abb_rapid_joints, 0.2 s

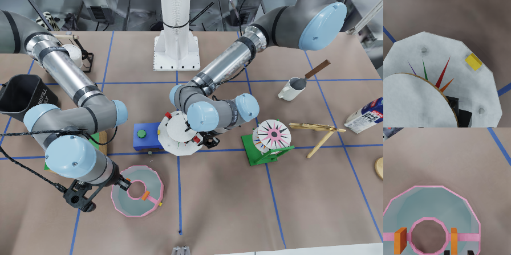R joints 56 -32 57 -85 125 76, 740 -213 162, 0 0 -100, -55 -84 0, 24. L joints -45 -165 -40 51 136 -30, 573 54 112, -8 -44 -90, 67 64 -37, 76. Camera 852 -1 823, -41 6 -91, 6 100 4
T_ROB_R: MoveAbsJ [56.4,-32.4,56.6,-85.5,125.3,76.1], vmax, fine, tool0;
T_ROB_R: g_MoveTo 23.8;
T_ROB_L: MoveAbsJ [-45.1,-165.0,-39.8,50.7,135.7,-29.8], vmax, fine, tool0;
T_ROB_L: g_MoveTo 75.9;

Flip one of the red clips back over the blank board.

T_ROB_R: g_MoveTo 24.3;
T_ROB_L: MoveAbsJ [-44.9,-164.7,-41.9,52.5,135.5,-29.8], vmax, fine, tool0;
T_ROB_L: g_MoveTo 76.4;
